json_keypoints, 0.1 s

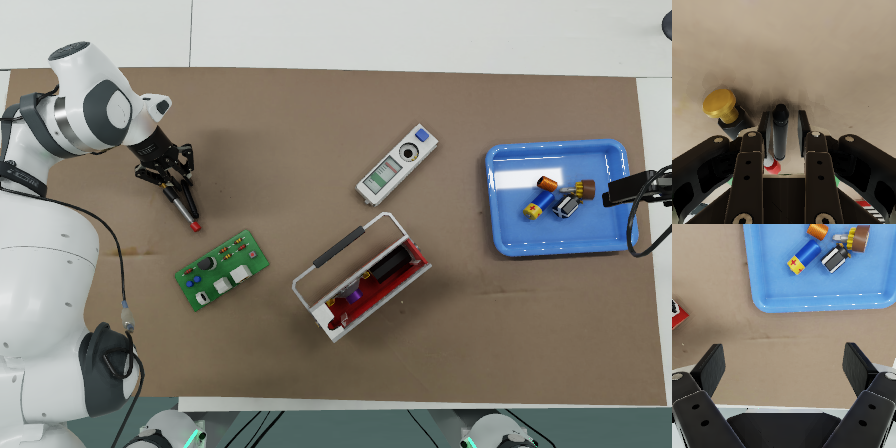R 537 -446 336, -6 2 -100, 1 -100 -2, 87. L 630 361 18, -44 -20 -87, 43 -90 -1, 27. Camera 440 -9 867, 11 1 -99, 1 -100 0
{"right": {"points": [543.9, -448.4, 456.0, 536.5, -392.3, 337.3, 538.0, -499.7, 335.1]}, "left": {"points": [683.1, 384.5, 123.1, 639.9, 339.5, 18.0, 620.1, 381.6, 18.4]}}

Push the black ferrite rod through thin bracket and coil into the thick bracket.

{"left": {"points": [681.6, 385.6, 126.1, 638.7, 342.0, 20.3, 620.5, 384.7, 20.3]}}
